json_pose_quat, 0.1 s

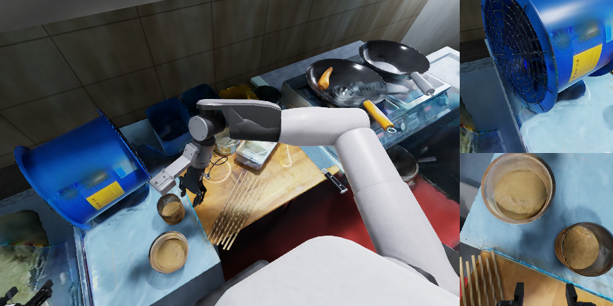R 410 31 141, -14 38 -91, 94 34 -1, 44. L 361 433 184, 73 -30 -61, -36 -93 3, 70. Camera 113 58 746, 51 -29 -81, -49 -87 0
{"right": {"position": [0.410, 0.031, 0.141], "rotation": [0.173, -0.564, -0.799, -0.116], "gripper": 0.044}, "left": {"position": [0.361, 0.433, 0.184], "rotation": [0.094, 0.883, -0.158, 0.431], "gripper": 0.070}}

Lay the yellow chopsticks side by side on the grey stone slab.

{"right": {"position": [0.411, 0.025, 0.147], "rotation": [0.170, -0.563, -0.800, -0.118], "gripper": 0.046}}
